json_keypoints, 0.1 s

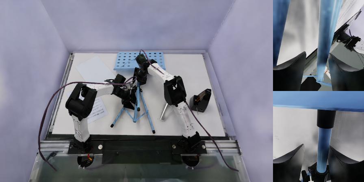R 446 3 34, 22 33 -92, -11 -93 -36, 45. L 249 10 63, -16 -75 -64, 14 -66 74, 45. Camera -165 2 957, 51 0 -86, 0 -100 0
{"right": {"points": [420.1, -36.4, 143.8, 450.0, 33.6, 45.5, 442.9, -26.8, 21.9]}, "left": {"points": [267.8, 99.5, 140.1, 253.1, -11.9, 86.8, 244.3, 31.3, 38.8]}}

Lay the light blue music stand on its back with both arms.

{"right": {"points": [418.4, -41.2, 142.2, 448.5, 22.9, 40.0, 440.0, -38.4, 19.8]}, "left": {"points": [268.0, 99.0, 144.8, 255.1, -13.5, 93.4, 248.0, 28.8, 44.1]}}
